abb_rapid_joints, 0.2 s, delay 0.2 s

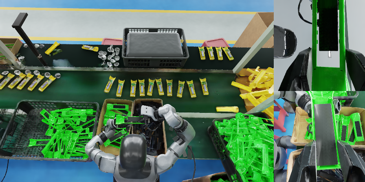R joints -102 -63 28 -10 64 80 65, 228 -18 350, 0 75 -66, 100 -1 -1, 27. L joints -41 50 -48 -6 85 46 71, 226 59 328, -12 -61 78, 98 3 18, 41. Camera -97 0 1197, 51 1 -86, 3 -100 1
T_ROB_R: MoveAbsJ [-101.7,-62.6,27.9,-9.6,64.0,79.6,64.5], vmax, fine, tool0;
T_ROB_R: g_MoveTo 27.4;
T_ROB_L: MoveAbsJ [-40.7,50.3,-48.2,-6.1,84.6,46.1,70.9], vmax, fine, tool0;
T_ROB_L: g_MoveTo 41.5;

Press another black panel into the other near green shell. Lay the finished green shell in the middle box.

T_ROB_R: MoveAbsJ [-103.0,-58.3,28.6,-7.0,64.2,80.9,63.0], vmax, fine, tool0;
T_ROB_R: g_MoveTo 0.0;
T_ROB_L: g_MoveTo 0.0;
